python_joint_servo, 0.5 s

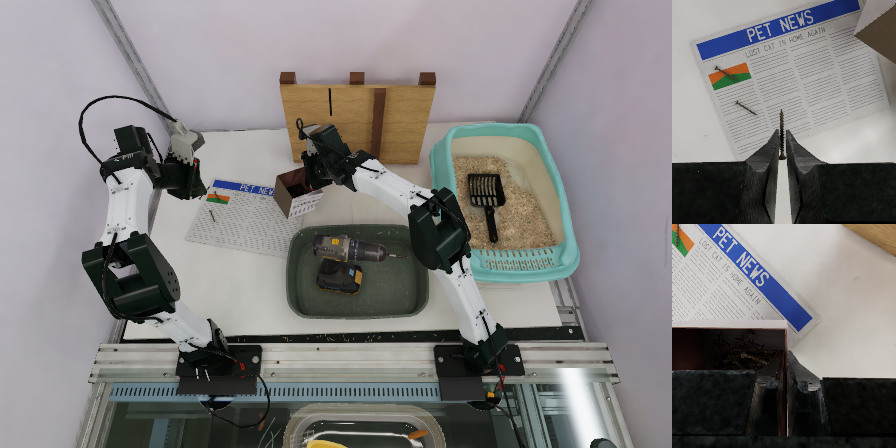R joints 39 133 115 -23 -6 14, 456 103 120, 52 56 -65, 55 -80 -25, 3. L joints 19 95 83 -50 34 38, 382 361 191, 57 -40 -72, -50 -86 8, 5. Camera -177 -3 949, 51 3 -86, 0 -100 -3
right.servo_j([0.685, 2.316, 2.008, -0.400, -0.110, 0.248])
right.gripper.move(0.003)
left.servo_j([0.336, 1.653, 1.454, -0.865, 0.595, 0.670])
left.gripper.move(0.005)

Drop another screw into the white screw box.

right.gripper.move(0.000)
left.servo_j([0.142, 1.811, 1.712, -1.136, 0.772, 0.766])
left.gripper.move(0.000)
